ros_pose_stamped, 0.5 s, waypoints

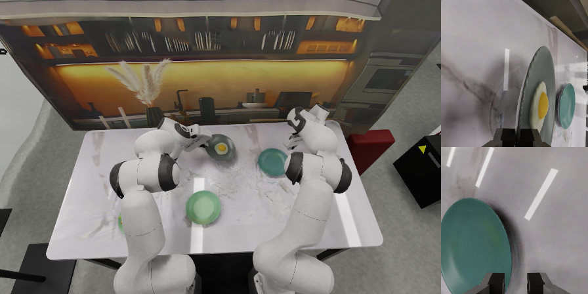R 631 -411 64, -23 41 -88, 43 -77 -47, 18. L 649 68 108, -1 -70 -72, -1 -72 70, 3. Camera -94 -4 1219, 55 -1 -84, -5 -100 -2
right_pose: {position: {x: 0.6309, y: -0.4114, z: 0.0644}, orientation: {x: -0.939, y: -0.246, z: 0.059, w: 0.234}}
right_gripper: {position: 0.0177}
left_pose: {position: {x: 0.6488, y: 0.0684, z: 0.1076}, orientation: {x: 0.926, y: -0.005, z: -0.005, w: 0.376}}
left_gripper: {position: 0.0035}

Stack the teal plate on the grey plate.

right_pose: {position: {x: 0.6308, y: -0.4116, z: 0.0645}, orientation: {x: -0.939, y: -0.246, z: 0.059, w: 0.233}}
right_gripper: {position: 0.0198}
left_pose: {position: {x: 0.6099, y: 0.1314, z: 0.1305}, orientation: {x: 0.928, y: -0.018, z: -0.007, w: 0.371}}
left_gripper: {position: 0.0000}
